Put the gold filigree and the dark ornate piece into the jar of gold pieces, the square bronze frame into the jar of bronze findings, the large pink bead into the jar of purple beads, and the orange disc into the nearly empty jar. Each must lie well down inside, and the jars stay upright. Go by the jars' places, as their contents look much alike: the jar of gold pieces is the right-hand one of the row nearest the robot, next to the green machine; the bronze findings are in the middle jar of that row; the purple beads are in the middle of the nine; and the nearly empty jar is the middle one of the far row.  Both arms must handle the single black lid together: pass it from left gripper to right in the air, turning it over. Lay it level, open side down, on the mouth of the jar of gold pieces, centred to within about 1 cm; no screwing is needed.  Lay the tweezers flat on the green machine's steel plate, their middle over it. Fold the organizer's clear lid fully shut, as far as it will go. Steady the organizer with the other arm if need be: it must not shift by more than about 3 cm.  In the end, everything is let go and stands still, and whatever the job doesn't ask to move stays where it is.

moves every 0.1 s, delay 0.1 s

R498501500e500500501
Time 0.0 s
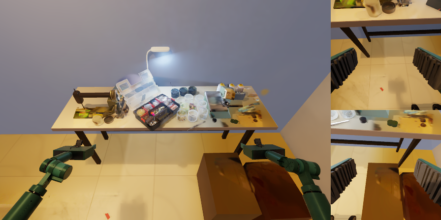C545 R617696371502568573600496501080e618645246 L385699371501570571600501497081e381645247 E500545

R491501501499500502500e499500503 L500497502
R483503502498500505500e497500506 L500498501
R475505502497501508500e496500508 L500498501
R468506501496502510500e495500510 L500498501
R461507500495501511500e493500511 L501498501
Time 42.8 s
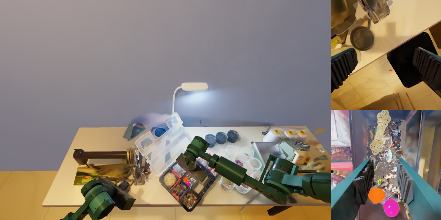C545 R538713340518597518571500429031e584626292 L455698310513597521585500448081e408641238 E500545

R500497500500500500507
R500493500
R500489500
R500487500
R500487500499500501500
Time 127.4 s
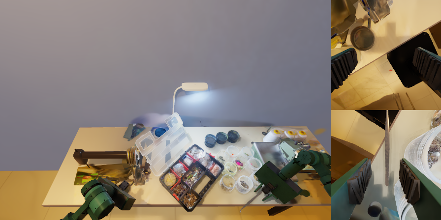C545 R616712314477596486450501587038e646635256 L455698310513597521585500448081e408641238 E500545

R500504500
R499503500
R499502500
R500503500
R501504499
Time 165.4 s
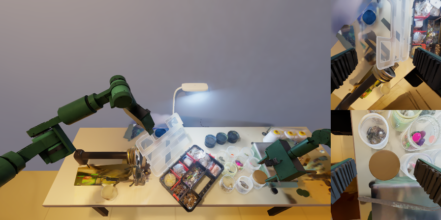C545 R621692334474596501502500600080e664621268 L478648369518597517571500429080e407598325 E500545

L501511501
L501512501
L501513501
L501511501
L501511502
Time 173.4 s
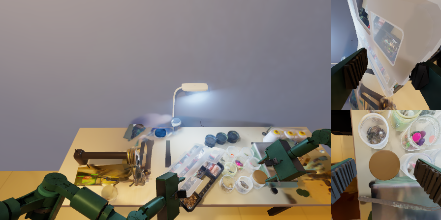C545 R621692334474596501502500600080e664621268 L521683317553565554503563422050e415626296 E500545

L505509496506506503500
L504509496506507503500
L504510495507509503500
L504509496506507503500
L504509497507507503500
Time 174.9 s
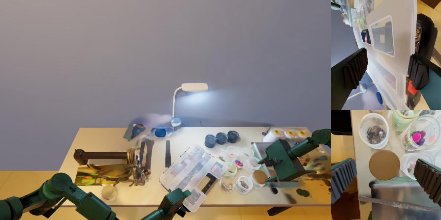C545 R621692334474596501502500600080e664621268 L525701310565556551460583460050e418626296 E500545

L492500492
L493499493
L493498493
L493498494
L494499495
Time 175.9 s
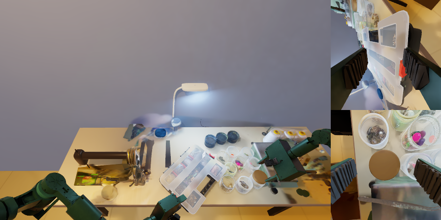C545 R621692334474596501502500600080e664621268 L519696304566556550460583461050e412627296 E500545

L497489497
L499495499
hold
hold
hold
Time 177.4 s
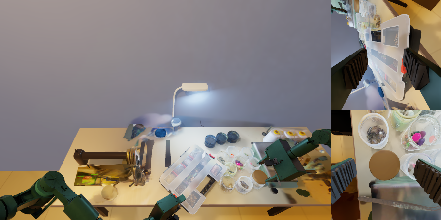C545 R621692334474596501502500600080e664621268 L518693302566556550460583461050e411627297 E500545

done
